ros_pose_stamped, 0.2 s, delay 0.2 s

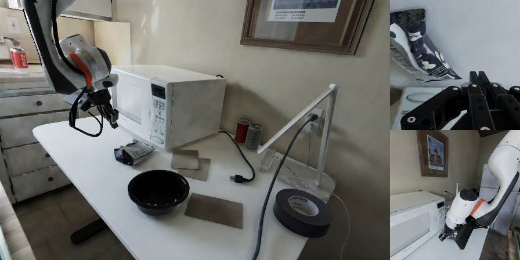R 480 247 116, 38 -1 -93, -5 100 -3, 8. Camera 76 -520 454, 71 59 -37, 67 -74 10
pose: {position: {x: 0.4797, y: 0.2474, z: 0.1155}, orientation: {x: -0.026, y: 0.981, z: -0.011, w: 0.192}}
gripper: {position: 0.0076}

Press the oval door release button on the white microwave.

pose: {position: {x: 0.5197, y: 0.2715, z: 0.0575}, orientation: {x: -0.036, y: 0.974, z: 0.008, w: 0.223}}
gripper: {position: 0.0004}
